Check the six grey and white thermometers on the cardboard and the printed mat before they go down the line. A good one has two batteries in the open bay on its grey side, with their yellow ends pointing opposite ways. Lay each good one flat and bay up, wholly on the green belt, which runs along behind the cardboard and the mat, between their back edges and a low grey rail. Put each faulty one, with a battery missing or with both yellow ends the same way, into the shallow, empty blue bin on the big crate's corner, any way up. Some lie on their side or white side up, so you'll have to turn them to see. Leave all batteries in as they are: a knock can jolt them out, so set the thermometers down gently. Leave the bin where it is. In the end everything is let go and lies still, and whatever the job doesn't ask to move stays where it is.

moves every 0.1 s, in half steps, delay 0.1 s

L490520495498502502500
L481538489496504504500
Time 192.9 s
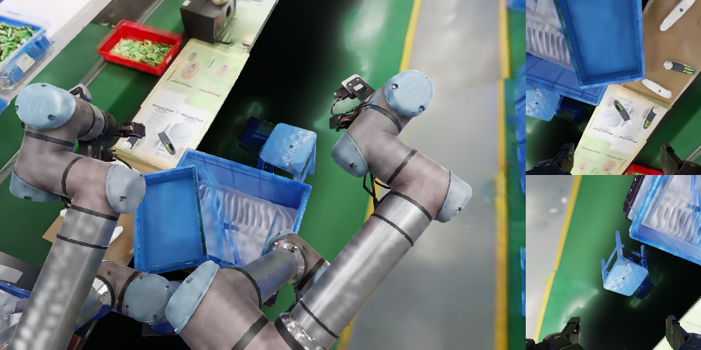C561 R559666380499588547400501497088 L406666374497588547400499496087

L457586476488510507494
L436626464479516511494
L418662455471522514488
L407686449465528516488
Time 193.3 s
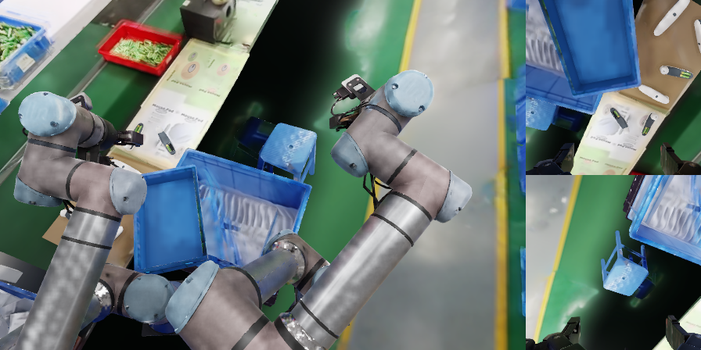C561 R559666380499588547400501497088 L401677371496591542400495501083

L401700444459532518487
L399706440455536518487
L397708438451538515489
L397708438449540515490
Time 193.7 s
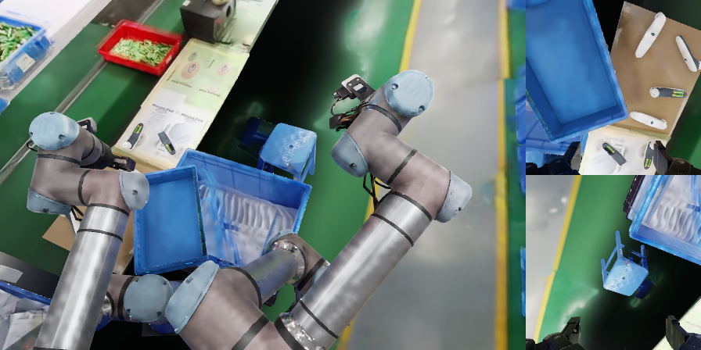C561 R559666380499588547400501497088 L389701365493596526402489516071

L397708438449542511495
L397710438449542511500
L395710436450542507500
L395710436452540505500
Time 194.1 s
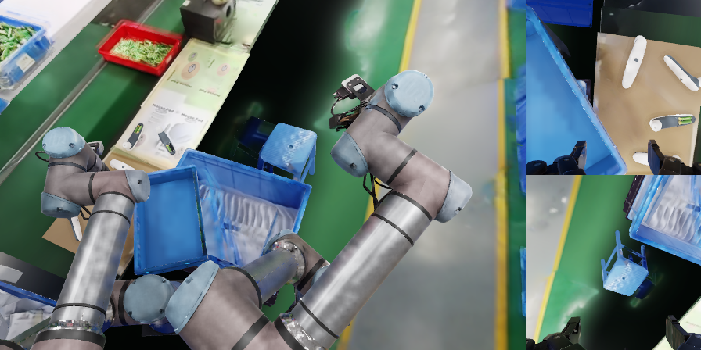C561 R559666380499588547400501497088 L376727358490599506407489535065

L395708436454538503500
L395708436456536502500
L401698440464528500500
L405690443472522500500
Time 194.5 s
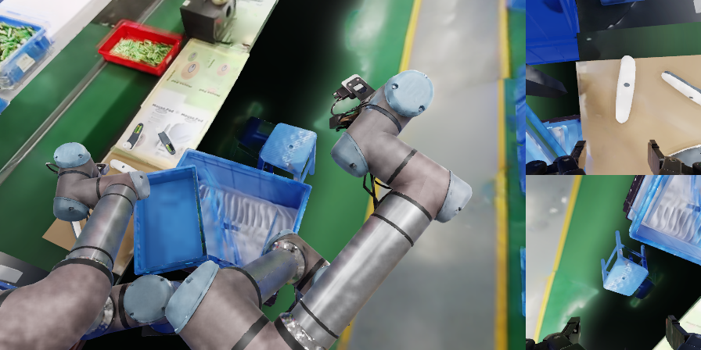C561 R559666380499588547400501497088 L364752351489599489414496551065

L425654452482514499500
L440622461490508499500
L461580474494504500500
L477548483
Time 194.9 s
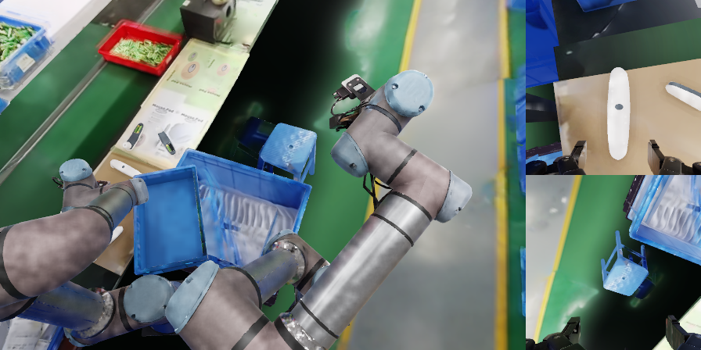C561 R559666380499588547400501497088 L355769346488598483417500556065

L486526491
L492512496
L496506498
L498502498
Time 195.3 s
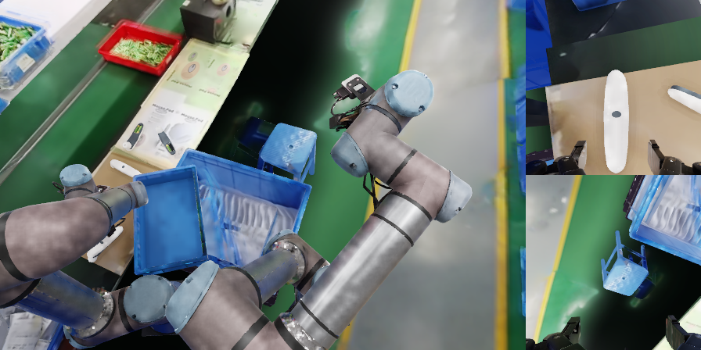C561 R559666380499588547400501497088 L353772345488598482417500556065

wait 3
L491518487
L483534475
L472566458
L465590448500498500500
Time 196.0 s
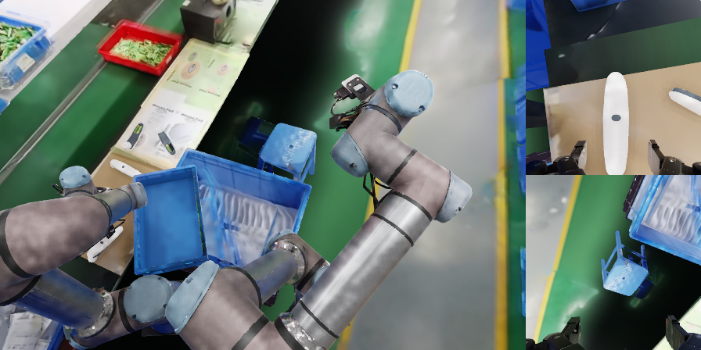C561 R559666380499588547400501497088 L352775343488598482417500556065

L468594454
L476588463
L485572475
L491556483
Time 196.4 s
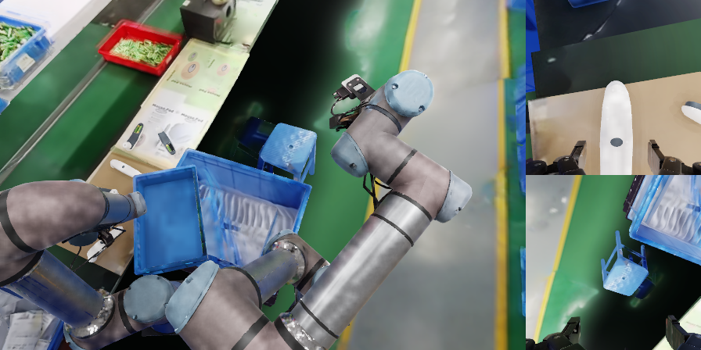C561 R559666380499588547400501497088 L348786338488598482417500556065

L495536490
L496522494
L498512498500500500460
L500504500500500500460
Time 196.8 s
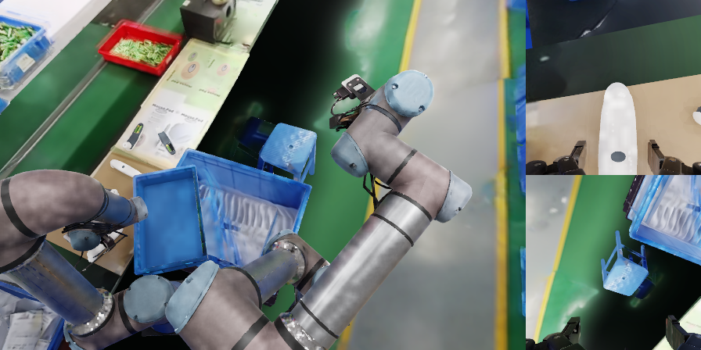C561 R559666380499588547400501497088 L348790337488598482417500556065

L500502500500500500460
hold
L500500500500500500460
L500500500500500500462
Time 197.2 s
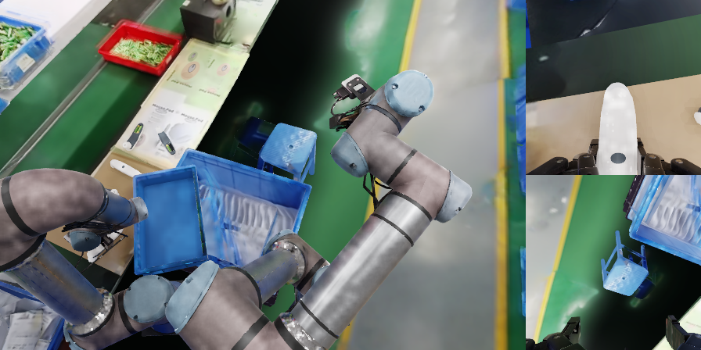C561 R559666380499588547400501497088 L348791337488598482417500556033

L500500500500500500468
L500500500500500500468
R482510507500496502500 L500480500500500500468
R461520514500492504500 L500462500
R414542531502478508500 L505424518500504498490
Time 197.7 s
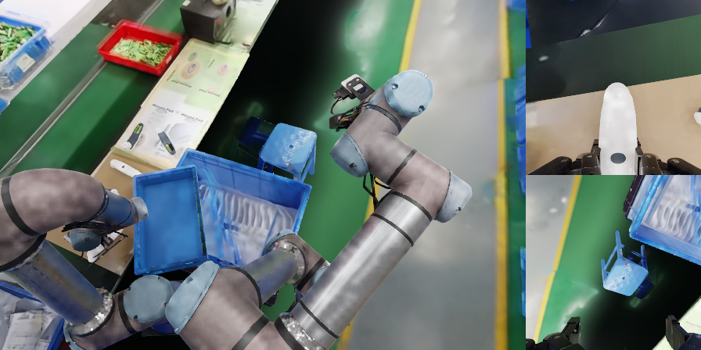C561 R558666381499588547400501496088 L348790336488598481417500556033

R373564547501468512500 L508392538500508494490
R336580559505454516493 L514364573501520484490
R314592566507446520493 L523346599499532474490
R300598569511438525489 L529338624500546466490
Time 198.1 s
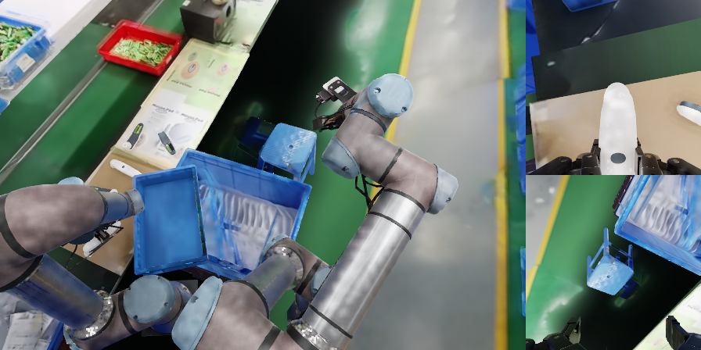C561 R542674387487587547402496482088 L349777342491598482420504560033

R294602571513432527489 L536334638500556458490
R290602570516428529490 L548340651505564452490
R288602570520424529491 L557346659507570448490
R288602568526424532493 L577366667511574445490
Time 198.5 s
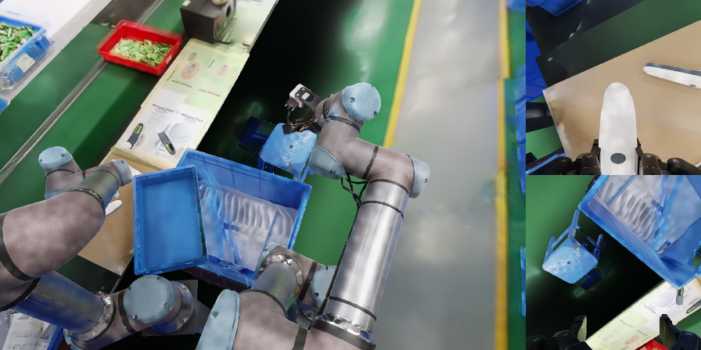C561 R518686396464582545412487454077 L353759359504598482438516577033

R286602568528424534494 L595384672513576443490
R286602568532426534500 L613408673517576443490
R286602568536428536500 L624424675521576443490
R288600566538432536500 L632436676525572445490
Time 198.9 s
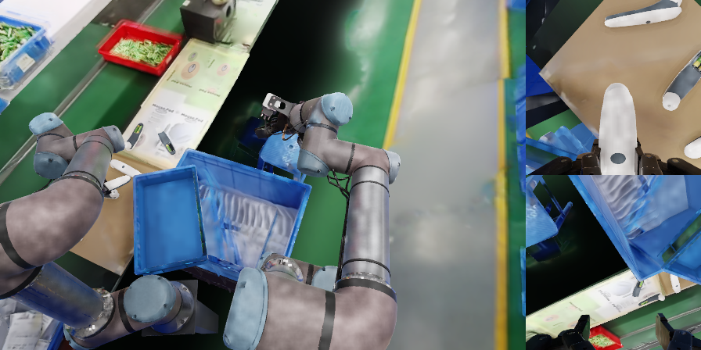C561 R493698405440570539433484428070 L364745379522596484470523593033

R288600566540434536500 L638444676527570447490
R290602564540440534500 L640450676529564450490
R290602564540444534500 L643454674531560452490
R300596561538452532500 L645456674528554458490
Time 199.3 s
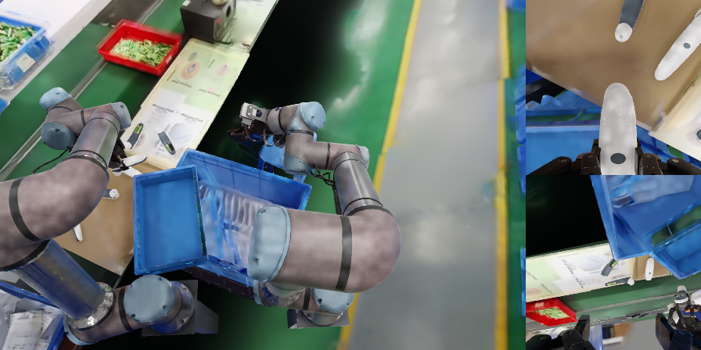C561 R467710414422554531457489410070 L380739401539591486502515599033

R311592558535460528500 L645456674528548462490
R345576545527470522500 L637458664522536471490
R378562535519478517500 L630460655515524481490
R419542522511486511500 L605468624509514488490
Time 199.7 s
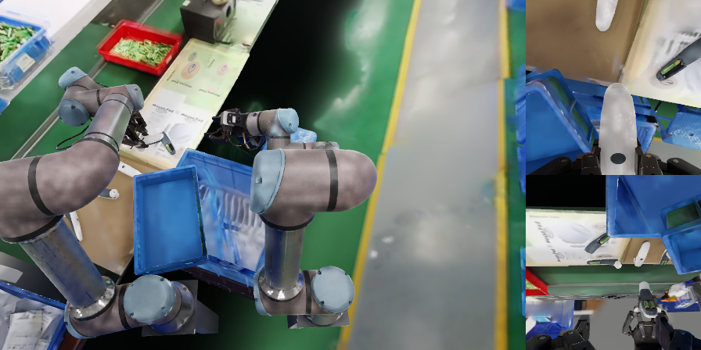C561 R446720421412541524472498404070 L397734421549586487522502598033

R451526511508492506500 L583474597504506494490
R474514505504496504500 L555484563
R488506501 L534490538
R494502502 L519494519
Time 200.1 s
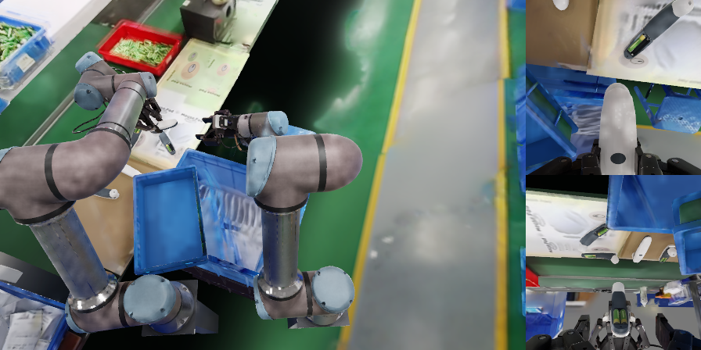C561 R441723423410538523475500403070 L406732432551585487524500597033

L512496509
L506496504
L504496502
hold
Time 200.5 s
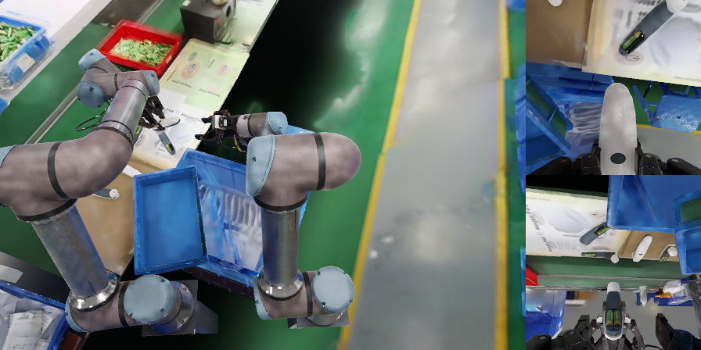C561 R440723423410537523476500403070 L407731433551585487524500597033

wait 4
L499504476500498506490
L499508454497494514490
L498516400496484536490
L496522354493472558490
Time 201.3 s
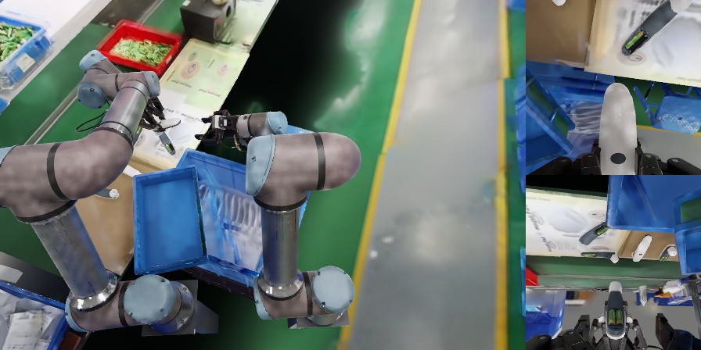C561 R440723423410537522476500403070 L407732430548587487523502597033

L494532313496460580490
L494538287497450598490
L492556277504444604490
L492572277510442607490
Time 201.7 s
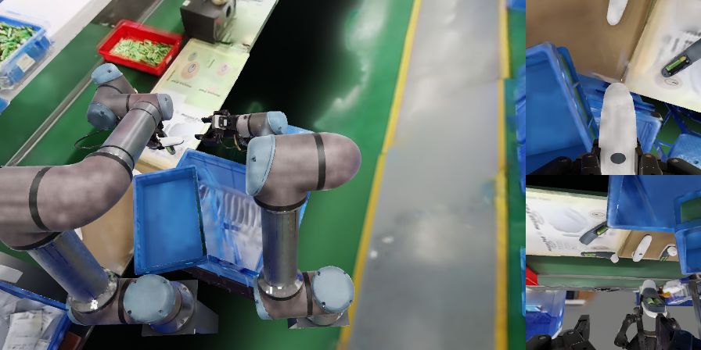C561 R440723423410537522476500403070 L408736407518598489504510599033

L495602303513452587490
L499628332514462569490
L501630378512476545490
L503626414509486527490
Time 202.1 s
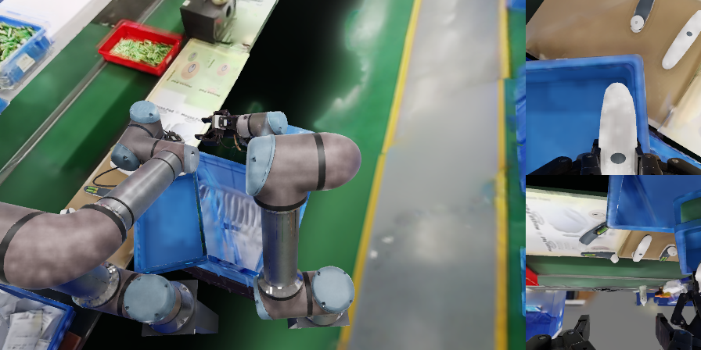C561 R440723423410537522476500403071 L408749384484599494482504598033

L501602448505492514490
L500580470504496506490
L499560484
L498544492
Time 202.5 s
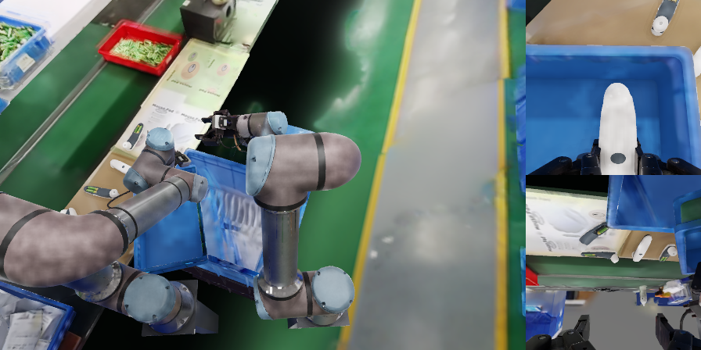C561 R440723423410537523476500403070 L408761378479598495479500598033

L500530496
L500518498
L500510500500500500516
L500504500500500500516
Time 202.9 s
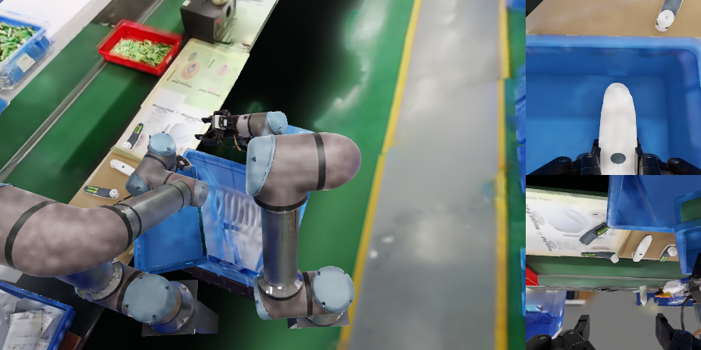C561 R440723423410537523476500403070 L408764377479598495479500598033

L500502500500500500516
L500502500500500500516
L500502500500500500513
hold
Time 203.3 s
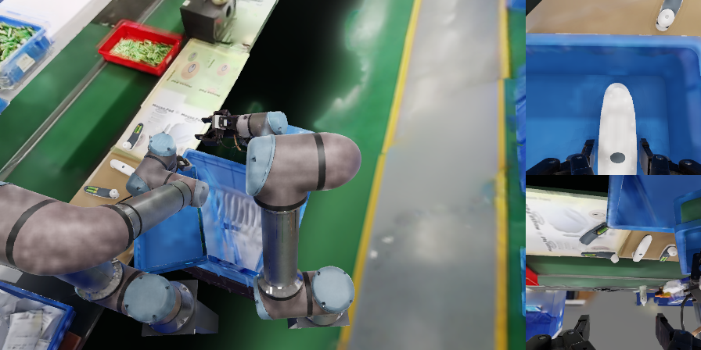C561 R440723423410537523476500403070 L408764377479598495479500598049

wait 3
L504480500
L508462502
L506436502500504500500
L502416506502508500500
L469404514502518500507
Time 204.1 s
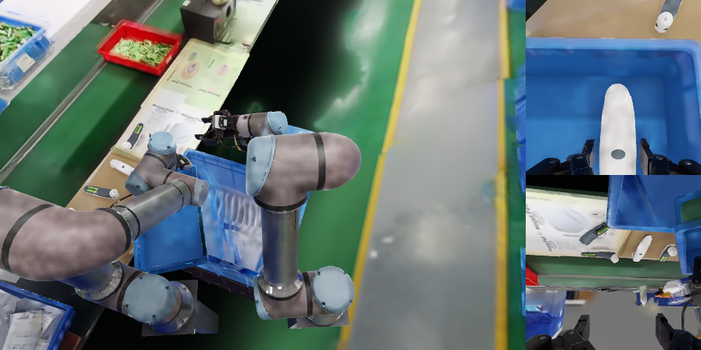C561 R440723423410537523476500403070 L409760377479598495479500598049

L437396523502528498507
L390410542500540498513
L354426560500548498513
L329456579500556498511
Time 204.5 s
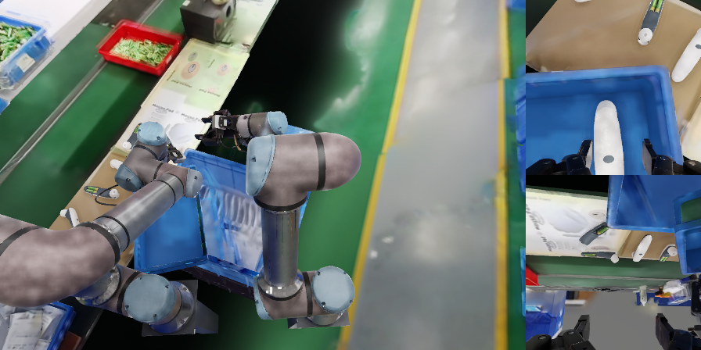C561 R440723423410537523476500403070 L400749381479598498492500600056

L315480592500560500510
L322520604502562500505
L330552611502562502500
L353588618502558502500
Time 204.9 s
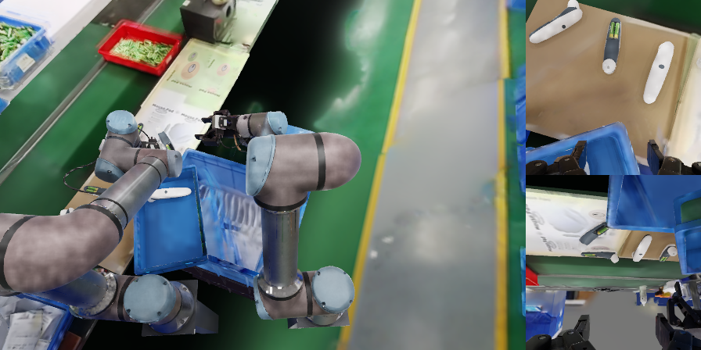C561 R440723423410537523476500403070 L379748392480598503517500598066

L373616623502554502500
L395626620500542502500
L414630613500534502500
L435610591500522502500
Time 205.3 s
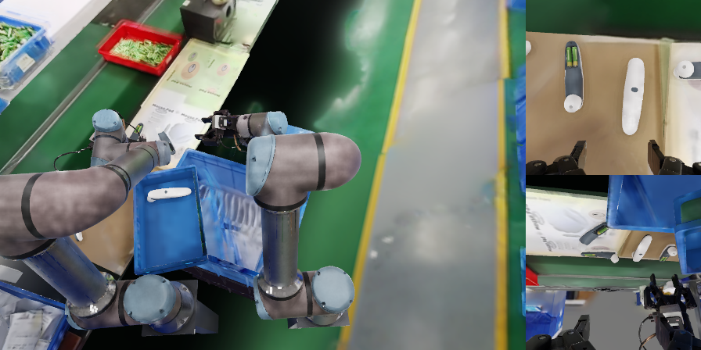C561 R440723423410537523476500403070 L365761407480598508538500593066

L452588571500512502500
L469558546500506500500
L482534529
L489518515
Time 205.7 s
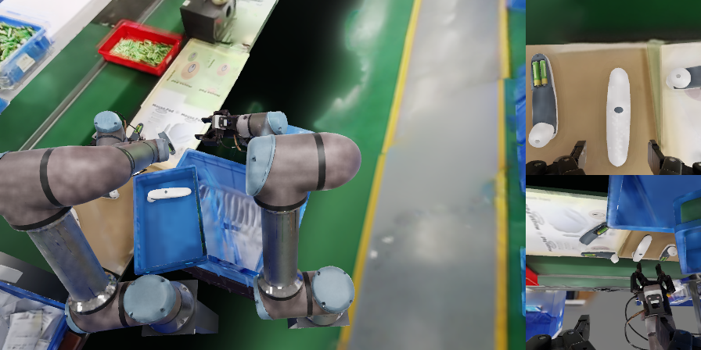C561 R440723423410537522476500403070 L359771415480598509542501591066

L494508508
L496502504
hold
hold
